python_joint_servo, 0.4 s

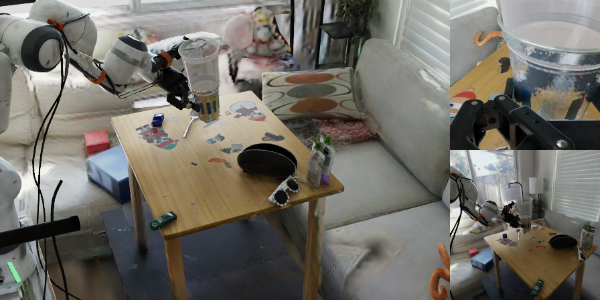R joints 23 19 9 -107 -79 98 -44, 652 102 97, 50 -82 -29, -87 -48 -15, 78. Camera 71 -1202 875, 37 75 -56, 90 -44 0
arm.servo_j([0.399, 0.339, 0.151, -1.876, -1.385, 1.714, -0.772])
arm.gripper.move(0.078)

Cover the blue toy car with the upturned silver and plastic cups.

arm.servo_j([0.448, 0.252, 0.171, -1.935, -1.402, 1.642, -0.223])
